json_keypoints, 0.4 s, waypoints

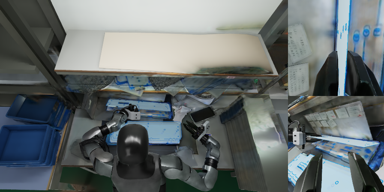R 231 -265 181, 71 70 -5, 60 -64 -48, 28. L 374 36 79, 67 -42 -61, -66 5 -75, 10. Camera -101 -15 1084, 49 -2 -87, 0 -100 2
{"right": {"points": [145.5, -348.5, 186.8, 216.6, -249.0, 192.9, 245.6, -280.0, 169.7]}, "left": {"points": [294.2, 86.8, 151.9, 364.5, 36.5, 67.2, 384.4, 35.1, 90.1]}}

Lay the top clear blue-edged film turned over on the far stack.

{"right": {"points": [149.3, -357.8, 173.4, 222.1, -258.8, 174.1, 249.4, -293.0, 143.5]}, "left": {"points": [295.9, 86.8, 153.6, 364.3, 35.9, 67.4, 386.9, 34.0, 93.5]}}
